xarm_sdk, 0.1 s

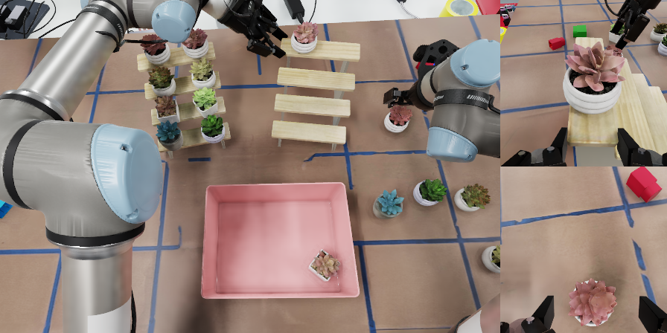R 642 -398 91, 38 -6 -92, -16 -99 0, 84. L 778 -81 178, -12 -76 -64, -99 15 0, 51. Camera 165 -18 802, 41 3 -91, -1 -100 -4
right.set_servo_cartesian([642.0, -397.6, 90.9, -180.0, -22.3, -9.5])
right.set_gripper_position(813)
left.set_servo_cartesian([778.2, -81.2, 178.1, -180.0, -50.1, -98.8])
left.set_gripper_position(499)

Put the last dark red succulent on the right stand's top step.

right.set_servo_cartesian([641.1, -397.0, 65.9, -180.0, -22.1, -9.5])
right.set_gripper_position(817)
left.set_servo_cartesian([778.3, -81.0, 178.2, -180.0, -50.1, -98.9])
left.set_gripper_position(110)
